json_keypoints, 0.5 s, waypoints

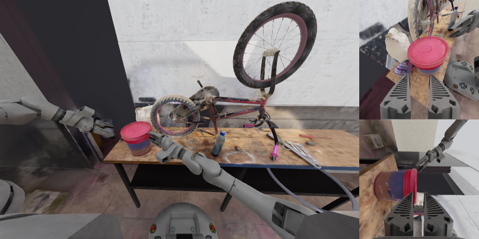R 390 210 212, 59 81 1, -1 -1 100, 34. L 448 493 211, 44 -52 -73, -87 -45 -21, 67. Base. Camera -112 25 627, 86 0 -51, 0 -100 0
{"right": {"points": [319.0, 113.2, 210.6, 390.4, 210.0, 185.3, 389.9, 209.6, 238.8]}, "left": {"points": [395.0, 555.4, 298.8, 410.3, 473.4, 202.1, 486.1, 512.6, 220.3]}, "base": [0.0, 0.0, 0.000]}

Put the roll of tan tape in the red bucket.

{"right": {"points": [320.1, 111.7, 210.3, 392.0, 208.2, 184.2, 391.6, 207.6, 239.3]}, "left": {"points": [395.1, 555.4, 298.9, 409.1, 472.8, 201.9, 487.2, 513.1, 220.5]}, "base": [0.0, 0.1, 0.000]}
